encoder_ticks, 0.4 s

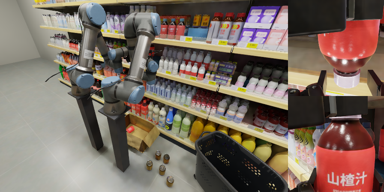R joints -79 -126 -131 77 131 -1, 524 -57 963, 62 79 0, 79 -62 0, 66. L joints -101 -113 -137 74 85 179, 517 -60 1050, 96 -28 7, 28 96 0, 55. Camera -455 -775 1298, 69 49 -54, 58 -81 0
1149,612,562,2922,3539,2036,66,896,767,489,2884,3015,4080,55

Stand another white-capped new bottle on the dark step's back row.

1149,612,562,2921,3539,2036,25,893,760,502,2878,3018,4080,50
